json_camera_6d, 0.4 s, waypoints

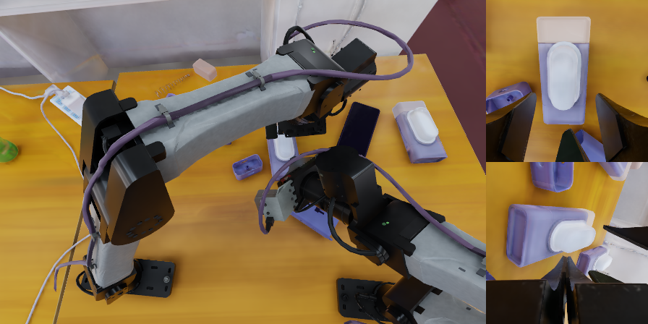R 113 0 516, -49 -30 82, -30 -82 -48, 0. L 105 -73 528, -1 -11 99, 100 -9 0, 67. Camera 569, -5 -39 -92
{"right": {"position": [0.113, 0.000, 0.516], "rotation": [-0.819, 0.480, -0.313, -0.298, -0.823, -0.484], "gripper": 0.000}, "left": {"position": [0.105, -0.073, 0.528], "rotation": [-0.089, -0.990, -0.109, 0.996, -0.089, 0.003], "gripper": 0.067}}

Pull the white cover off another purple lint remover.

{"right": {"position": [0.115, 0.010, 0.551], "rotation": [-0.823, 0.479, -0.307, -0.297, -0.822, -0.486], "gripper": 0.000}, "left": {"position": [0.105, -0.058, 0.567], "rotation": [-0.082, -0.991, -0.108, 0.997, -0.083, 0.001], "gripper": 0.068}}
